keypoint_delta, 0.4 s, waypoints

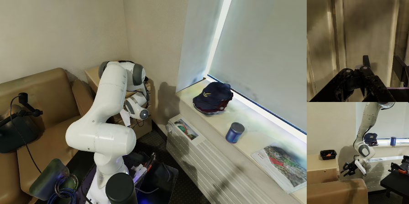R -230 1049 984, -49 57 66, -34 -82 46, 40. Camera 938, 0 70 72, 100 0 0

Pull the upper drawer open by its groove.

R492505511501501498501502499
